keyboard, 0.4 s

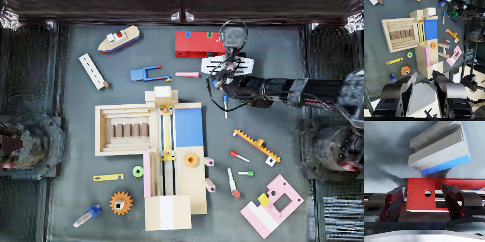R 137 673 301, 4 68 73, -100 1 4, 61. L -247 305 2, 50 87 -3, 86 -50 -6, 26. Camera 699, 0 99 12, 100 0 0

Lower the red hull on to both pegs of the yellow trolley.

R> a1 w1 x61
